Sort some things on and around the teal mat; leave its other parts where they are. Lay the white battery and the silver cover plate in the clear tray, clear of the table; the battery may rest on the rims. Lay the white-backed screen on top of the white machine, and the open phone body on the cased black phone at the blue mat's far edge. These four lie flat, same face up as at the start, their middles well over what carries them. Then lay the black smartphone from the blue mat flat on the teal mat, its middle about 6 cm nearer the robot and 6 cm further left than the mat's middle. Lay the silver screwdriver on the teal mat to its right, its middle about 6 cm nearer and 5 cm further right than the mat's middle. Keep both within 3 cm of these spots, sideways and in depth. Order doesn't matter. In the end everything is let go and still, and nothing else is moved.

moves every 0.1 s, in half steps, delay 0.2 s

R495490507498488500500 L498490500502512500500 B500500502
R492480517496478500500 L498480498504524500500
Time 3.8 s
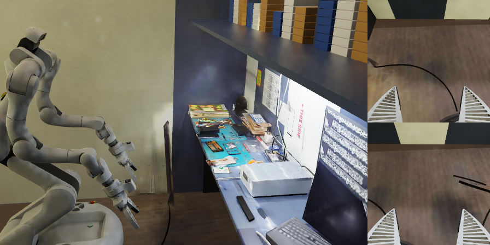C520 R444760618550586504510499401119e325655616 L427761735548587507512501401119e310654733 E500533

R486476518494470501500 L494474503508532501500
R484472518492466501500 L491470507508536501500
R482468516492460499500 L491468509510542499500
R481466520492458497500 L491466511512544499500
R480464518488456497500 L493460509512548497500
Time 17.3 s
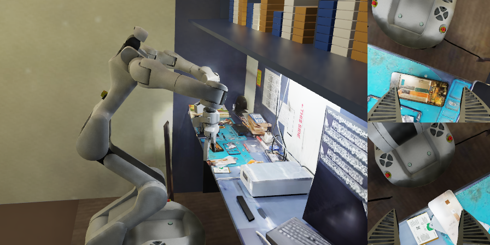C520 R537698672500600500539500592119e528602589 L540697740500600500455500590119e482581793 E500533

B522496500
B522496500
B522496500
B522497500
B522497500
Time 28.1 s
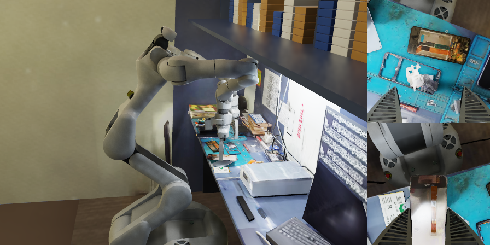C520 R552703682500600499527501596067e566584606 L570697742500600500455500590119e512581794 E500533

R510470469507560509490
R513464459509560509490
R519458444509562509490
R522454434507562507490
R536458420505558505490
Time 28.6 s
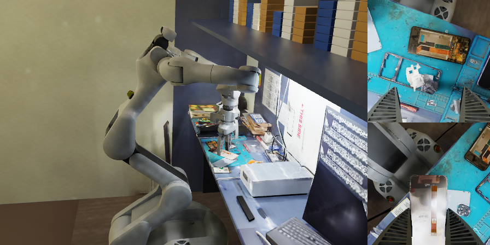C520 R554693674494600507573500569067e561588591 L570697742500600500455500590119e512581794 E500533

R547464409504556502490
R566480405502542500490
R577498401500528500490
R584498403500522500490
R588496404498522498490
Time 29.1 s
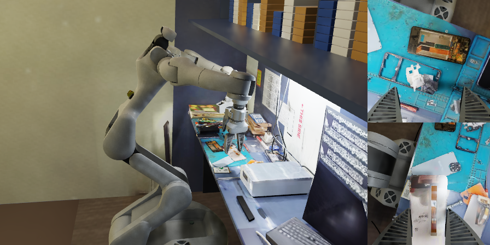C520 R567686652495599512594500535067e549588570 L570697742500600500455500590119e512581794 E500533

R586498404494522497490
R584498405490520497490
R575498416488518497490
R565500427488516499490
R554502440490512499490
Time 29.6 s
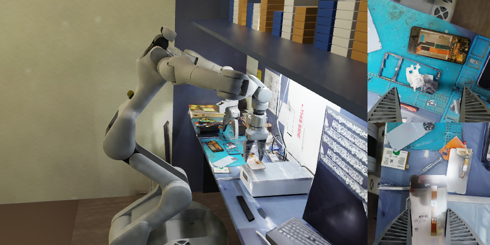C520 R589685627499600506599500515067e541584561 L570697742500600500455500590119e512581794 E500533

R544502451490508499490
R528508469494504499490
R516514484498502500490
R505512493
R500510496
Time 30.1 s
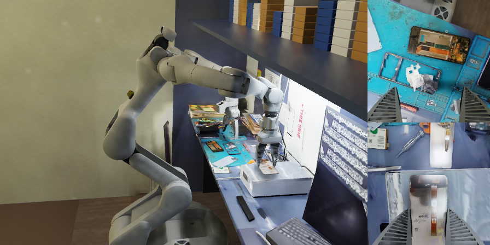C520 R597686618500600500600500509067e542584561 L570697742500600500455500590119e512581794 E500533

R500508498
R498508500
R498506500
R498506500
R500504500
hold
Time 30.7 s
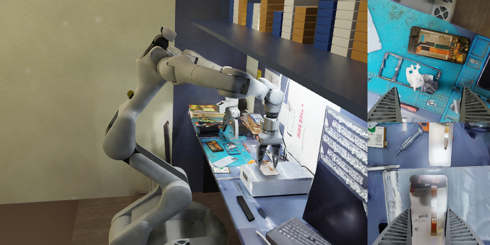C520 R597687618500600500600500509067e542584561 L570697742500600500455500590119e512581794 E500533

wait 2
R500504498
R500506498
R500506500
R500504500
R500506500
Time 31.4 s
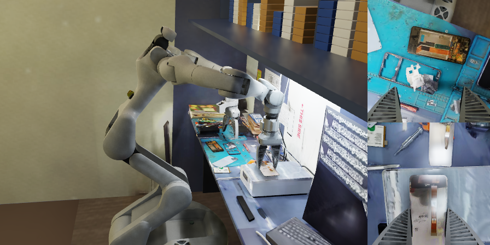C520 R597688618500600500600500510067e542584561 L570697742500600500455500590119e512581794 E500533

R500506500
R498506500e504488500
R498504500e504486500
R509494505
R506498503
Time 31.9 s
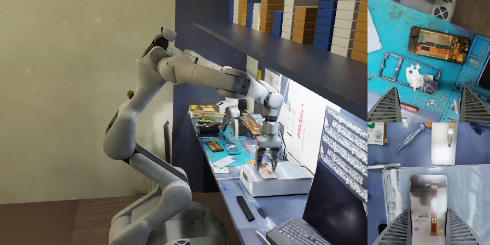C520 R596690617500600500600500510067e542584561 L570697742500600500455500590119e512581794 E500533

R500502502
R500504502
R498504502
R498506502
R498504502
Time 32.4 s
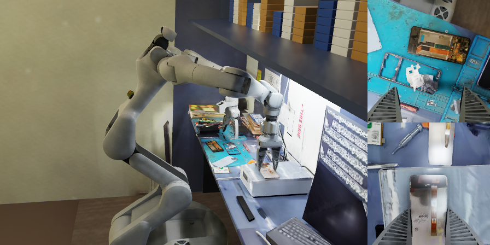C520 R598690617501600500600499510067e542583562 L570697742500600500455500590119e512581794 E500533

hold
hold
hold
hold
hold
hold
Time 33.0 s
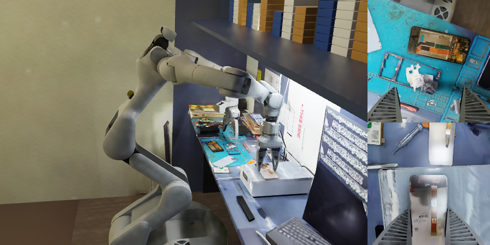C520 R597691617500600500600500510066e542583562 L570697742500600500455500590119e512581794 E500533

R500500500500500500516 L500500500500500500460
R500500500500500498516 L500500500500500500460
R500500500500500498512 L500500500500500500460
L500500500500500500480
L500500500500500500489
hold
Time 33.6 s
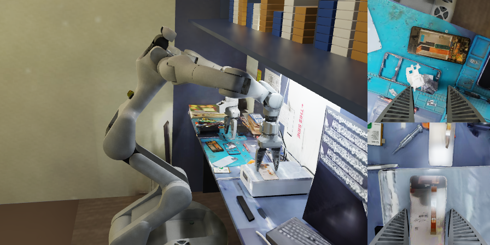C520 R597691618501600500599499510080e542583562 L570697742500600500455500590054e512581794 E500533

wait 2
R500490500 L501508492500498500500
R500478500 L502516486500494500500
R502472500 L501528476500490500500
R504472498 L502536466502488502500e534506482
R504482498 L501538462502488502500e541504477
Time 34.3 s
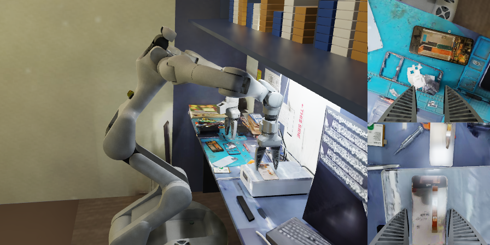C520 R597688618501600500600499510080e542583561 L569701739499600501451499587054e515582793 E500533

R504492498 L520524464500486496500
L513520473500490498500
Re506486503 L504520480500494500500
Re506486503 L501512490e517490490
R509490505 L500506496e513486494
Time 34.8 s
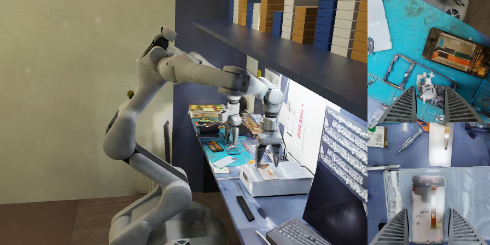C520 R596687617500600500600500509080e542581561 L571707732499600501444498583054e521584789 E500533

R503498504 L516492498
L506496497
hold
hold
hold
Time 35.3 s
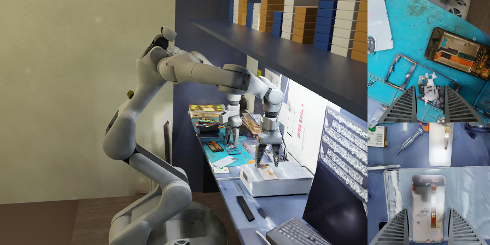C520 R597686618501600500600499510080e542580561 L571707732499600501444498583054e522583789 E500533

hold
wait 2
L502502500
L502504500
L502506502500498500500
L502508502e515482492
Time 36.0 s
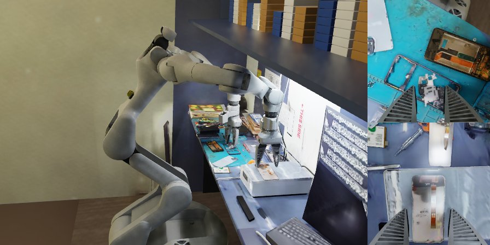C520 R597686618501600500600499510080e542580561 L571708732499600501443498582054e523582788 E500533

L500508502e517476490
L520492502
L514498502
L504504502
L502504502502498500500e513484492
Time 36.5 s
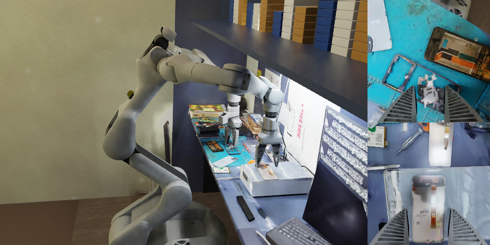C520 R597686618501600500600499510080e542580561 L571709732499600501443498582054e525580787 E500533

L502506502e517480490
L516496500
L510498499
L504502500
L502506502e511484491
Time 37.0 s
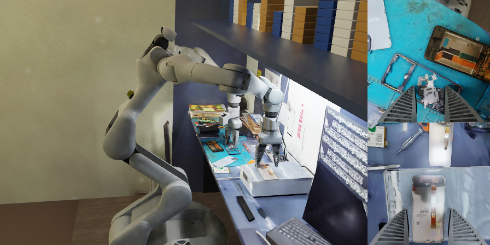C520 R597686618501600500600499510080e542580561 L571710732499600502442498581054e527577785 E500533

L500506502e513480492
L514494500
L510498499
L504504500
L502504502
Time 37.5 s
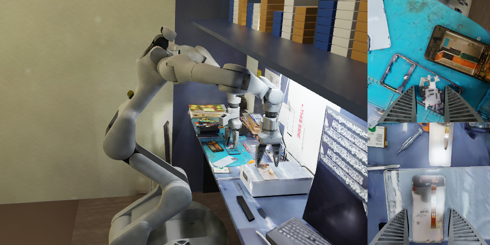C520 R597686618501600500600499510080e542580561 L571711732499600502442498581054e529575784 E500533

L500504502e509484491
L498506502e511482489
L500500500500500500500
L500500500
hold
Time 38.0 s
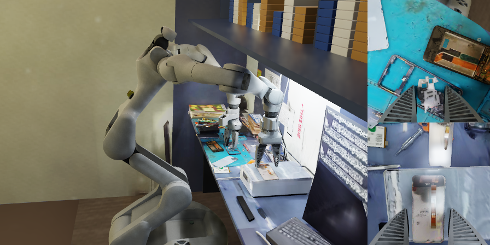C520 R597686618501600500600499510080e542580561 L570712732498600502442497581054e530574783 E500533

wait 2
L502498500
L502496500
hold
L502498502
L502498502e507484493
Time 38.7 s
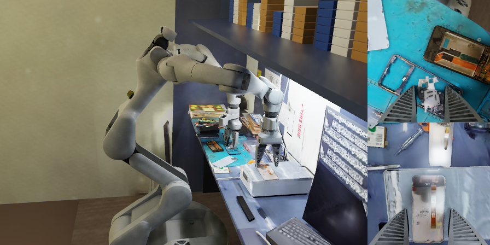C520 R597686618501600500600499510080e542580561 L570712732498600502442497581054e530573783 E500533

L502498502e509482491
L510494501
L508498501
L502502502
hold
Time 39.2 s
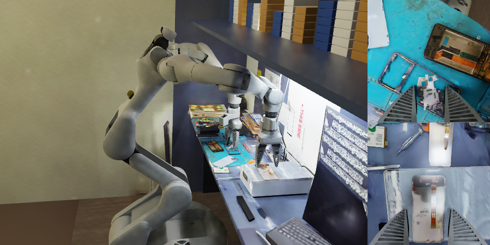C520 R597686618501600500600499510080e542580561 L572712733498600502441497581054e531571782 E500533

hold
Le507488493
L498504500e509488491
L500500500
L500500500
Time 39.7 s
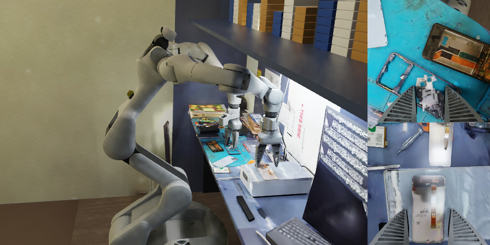C520 R597686618501600500600499510080e542580561 L571712733497600502442497581054e532570781 E500533

hold
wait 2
L500502504
L499502506
L501502506
L500502504
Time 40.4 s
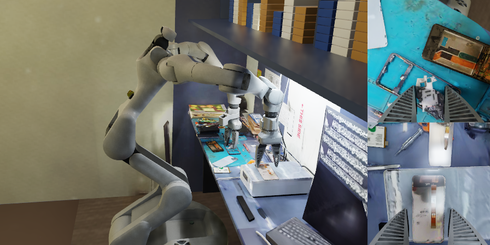C520 R597686618501600500600499510080e542580561 L571712733497600502442497581054e532570781 E500533

L500500504
L500500504
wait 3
L498500502500500500495
L498500500500500500495
L500500500500500502494
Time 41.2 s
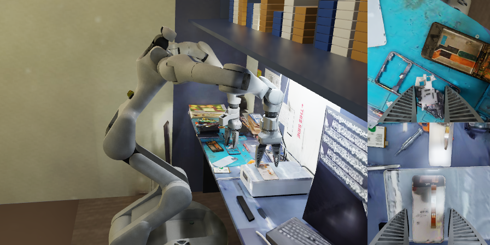C520 R597686618501600500600499510080e542580561 L571712734498600502442497581051e532570781 E500533

L500500500500500502494
L498500500500500500494
L498500500500500500494
L500502500500498500495
L502502502500498500495
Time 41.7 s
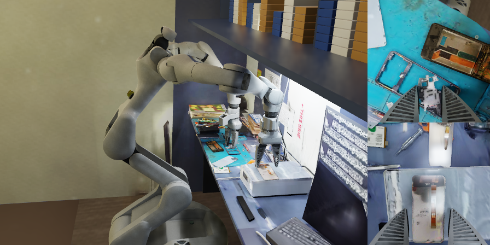C520 R597686618501600500600499510080e542580561 L570712734497600501442497582043e532570781 E500533

L502500502500500500507
hold
hold
hold
L502498500
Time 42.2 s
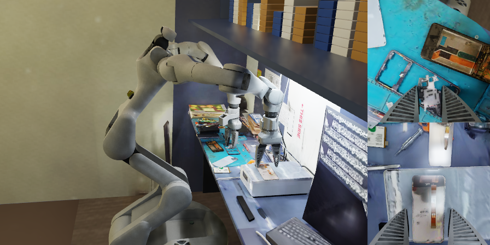C520 R597686618501600500600499510080e542580561 L571712734497600501442497581043e532569782 E500533

L502494500
L502490500
L502486498
L502480496
L504476497
L504480497e503478494
L504486498e505480493
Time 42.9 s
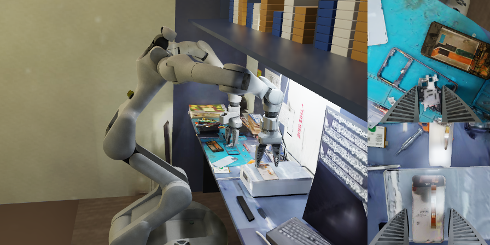C520 R597686618501600500600499510080e542580561 L572709735498600502442497581043e531568782 E500533

L509490495
L503496494
L499500494
L499500494
L499500494
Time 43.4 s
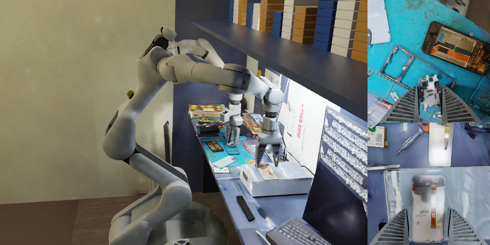C520 R597686618501600500600499510080e542580561 L573707735498600502442497581043e531565781 E500533

L499500494
L498500496
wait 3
L511500505500504500500
L523498511500510500500
L544496519500516498500
L559494525500522498500
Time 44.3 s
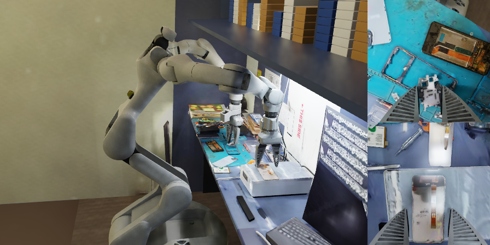C520 R597686618501600500600499510080e542580561 L574707736497600501444497583043e533565780 E500533

L576494535500530498500
L588496541498534498500
L587496543498534498500
L581498542500534498500
L568502535500530500500
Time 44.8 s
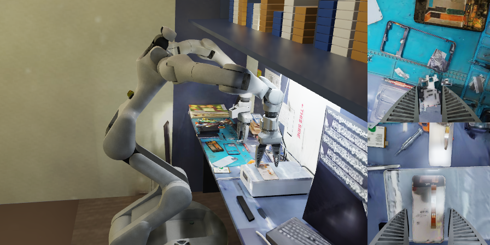C520 R597686618501600500600499510080e542580561 L594705744499600500467500594043e539565773 E500533

L553506527500526500500
L528516516502514500500
L509524507502506502500
L504518502
L500508502
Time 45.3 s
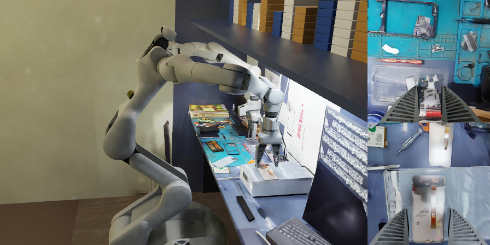C520 R597686618501600500600499510080e542580561 L605707750500600500484500599043e546569763 E500533

hold
hold
hold
hold
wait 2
L500504500
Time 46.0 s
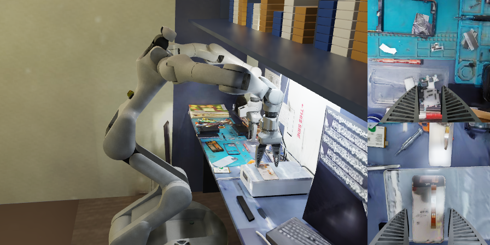C520 R597686618501600500600499510080e542580561 L605708750499600500485500599043e547570761 E500533

L500506500
L500506500
L502504502
L504504502
L502506500
L500506500
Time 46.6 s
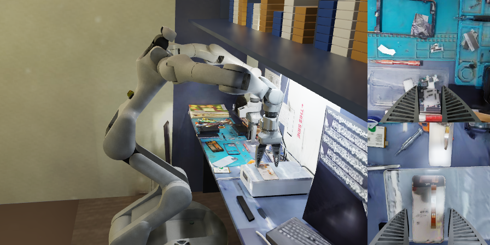C520 R597686618501600500600499510080e542580561 L605709750499600500485500599043e547571761 E500533

L502504500
L504504500
L504506500
L502506500
L504506502
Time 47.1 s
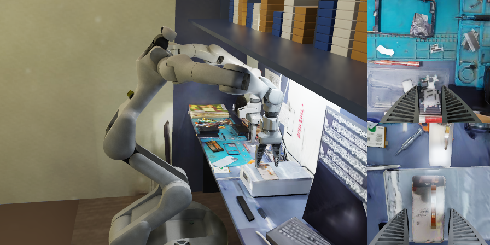C520 R597686618501600500600499510080e542580561 L604710750499600500485500599043e547572761 E500533

L504506502
L504504500
L504504500
L506504501
L506502501
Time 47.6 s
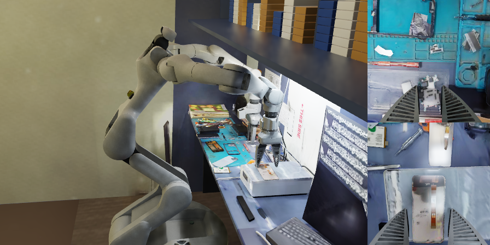C520 R597686618501600500600499510080e542580561 L604711750499600500485500599043e547572761 E500533

L506502501
L504500500
L504500502
L504500502
hold
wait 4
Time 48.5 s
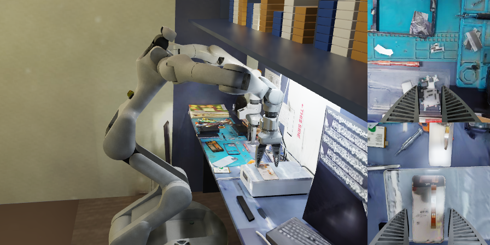C520 R597686618501600500600499510080e542580561 L605711750499600500485500599043e547572761 E500533

L500500500500500500514
L500500500500500500508
hold
hold
hold
hold
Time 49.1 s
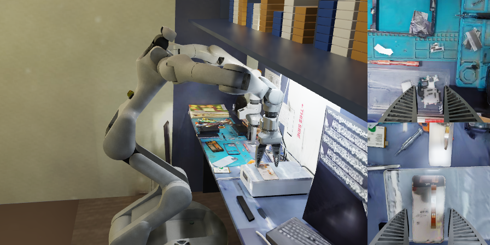C520 R597686618501600500600499510080e542580561 L605711750499600500485500599051e547571762 E500533

hold
L500488500
L500474500
L484468498500488500500
L468468496500476500500
L454478498500464500500
L444488497498454500500
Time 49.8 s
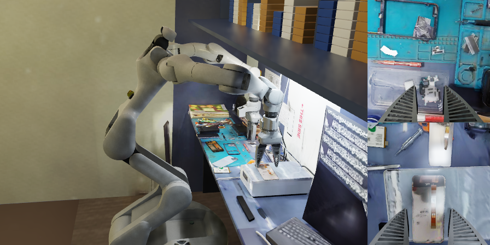C520 R597686618501600500600499510080e542580561 L602706749500600500477500597051e543568767 E500533

L432496498498446500500
L426498497500440500500
L422498495500438500500
L420498494500438500500e434508558
L418498494500438500500
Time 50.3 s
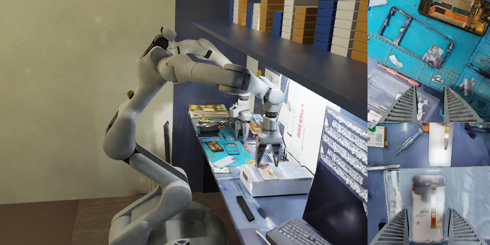C520 R597686618501600500600499510080e542580561 L584705748501600500431500572051e528565783 E500533

L414502494498438502500
L412504495498438502500
L414504494500438502500
L414504492500438502500
L416502492500440502500
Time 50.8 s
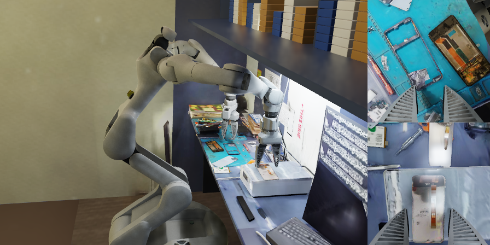C520 R597686618501600500600499510080e542580561 L566705746501600500405501530051e516568792 E500533

L422502495500446502500
L428506495500452502500
L438508496500462502500
L442512499500468504500
L460518499500480504500
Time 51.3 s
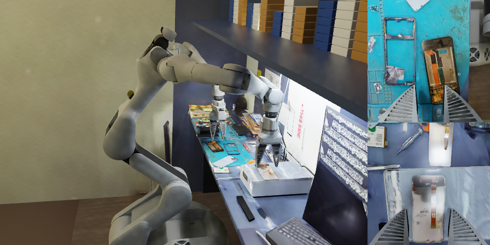C520 R597686618501600500600499510080e542580561 L550704744502600500401502485051e509572796 E500533

L472524501500490504500
L484516496
L490508499e508494497
L494502499e508492497
L511494495
